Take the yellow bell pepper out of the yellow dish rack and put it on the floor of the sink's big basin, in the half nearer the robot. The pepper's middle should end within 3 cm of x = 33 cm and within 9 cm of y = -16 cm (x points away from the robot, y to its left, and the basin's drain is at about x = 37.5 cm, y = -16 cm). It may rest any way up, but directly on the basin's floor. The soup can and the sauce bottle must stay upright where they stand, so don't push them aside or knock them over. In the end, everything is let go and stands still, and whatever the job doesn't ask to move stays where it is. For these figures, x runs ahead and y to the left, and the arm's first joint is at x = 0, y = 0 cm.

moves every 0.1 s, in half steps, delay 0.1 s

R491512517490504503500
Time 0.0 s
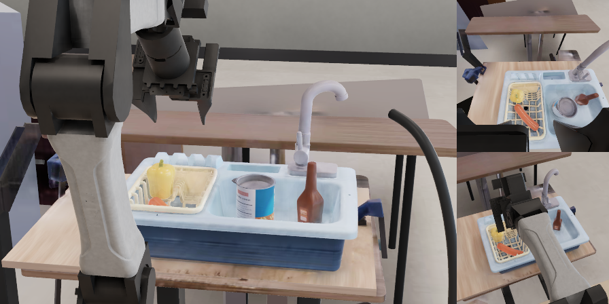C520 R479581511513568572599499483075

R481524531482508505500
R473546550468514509500
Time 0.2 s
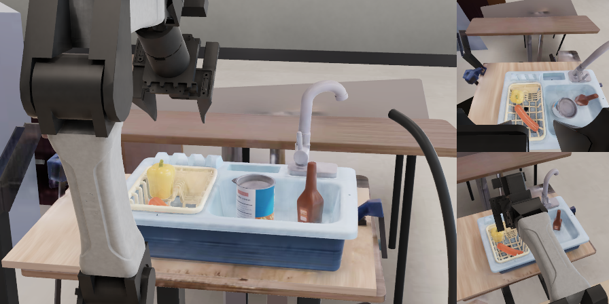C520 R479579513513567573598500482075

R466578549451518512500
R478580522455516510500
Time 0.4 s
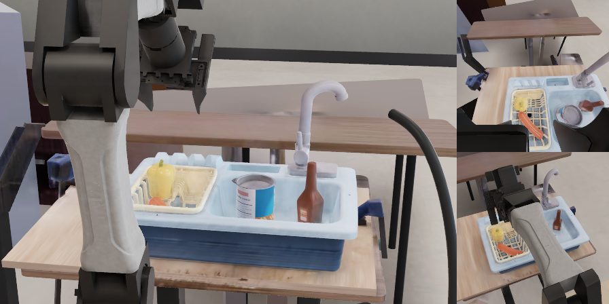C520 R476579519513570571598501481075

R481580506454518508500
R482570496456518507500
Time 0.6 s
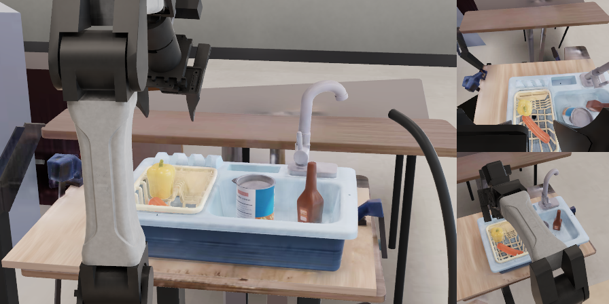C520 R474584524513576564598502478075

R480562509458516508500
R485558497465512506500
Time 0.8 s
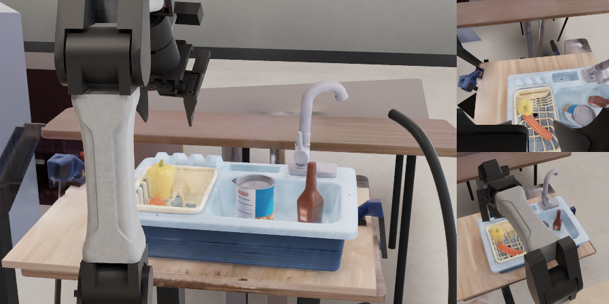C520 R472587528514580558597502474075

R488560486465510504500
R490556483465510504500
